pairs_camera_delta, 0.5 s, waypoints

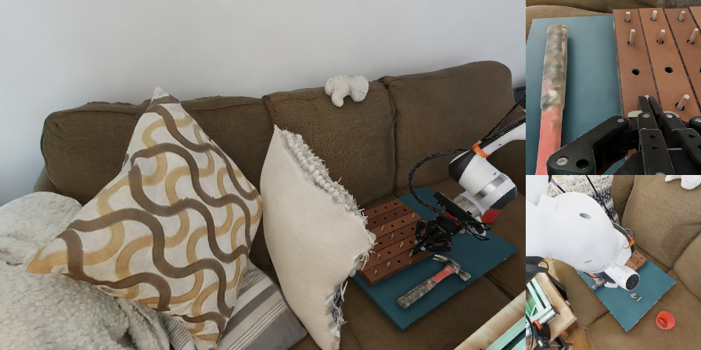R 479 237 1036, -76 64 5, -42 -56 71, 4. Camera 880, 5 -80 -60

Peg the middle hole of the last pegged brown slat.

position x=+1 y=+4 z=+3 rotation rx=+0.1 ry=-0.2 rz=-0.4 grip=-2
